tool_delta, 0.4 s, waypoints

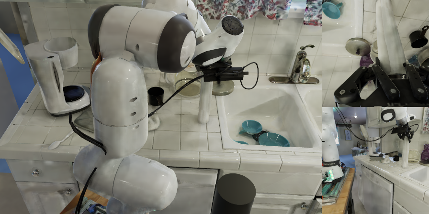R 189 659 1062, -6 82 57, -99 0 -11, 43. Camera 1095, 0 62 78, 100 0 0

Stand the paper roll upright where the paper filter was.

R471501457500500500460
